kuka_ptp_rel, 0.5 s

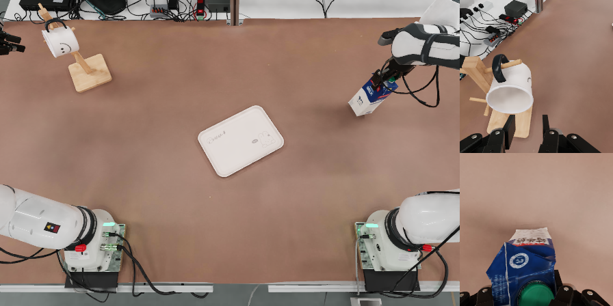R joints -1 -2 0 -134 3 131 -20, 494 -523 197, -1 1 -100, 32 -95 -1, 60. L joints -17 0 51 -115 -42 110 109, 547 708 356, 36 -52 -77, -84 -54 -3, 37. Camera -92 20 1047, 35 1 -94, 0 -100 -1

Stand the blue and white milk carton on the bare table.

R: PTP_REL {A1 0.04, A2 1.49, A3 -0.03, A4 -0.80, A5 0.14, A6 2.22, A7 -0.13}
R: GRIP(26.7)
L: PTP_REL {A1 0.05, A2 0.17, A3 0.06, A4 0.32, A5 0.01, A6 -0.22, A7 -0.04}
L: GRIP(35.9)
